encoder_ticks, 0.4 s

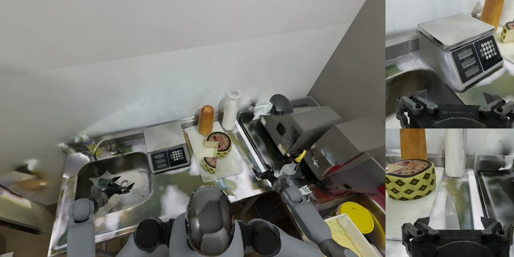R joints -123 19 60 112 63 -3 -12, 469 -378 99, 84 35 -40, 38 -92 0, 91. L joints 142 -53 -113 -121 -53 34 53, 298 458 215, 75 -33 -57, -38 -92 2, 102. Camera -118 32 1232, 63 4 -78, 3 -100 -2
652,2269,2735,3319,2761,2010,1917,91,3665,1443,762,667,1442,2438,2646,102

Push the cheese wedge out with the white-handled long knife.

done
